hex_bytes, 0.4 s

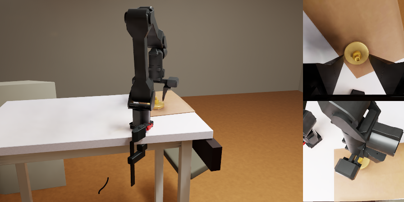R 17 404 1185, 0 100 3, 97 0 -24, 62. Camera 447, 0 33 94, 100 0 0

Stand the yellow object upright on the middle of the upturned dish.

80C8076D38008008004E6
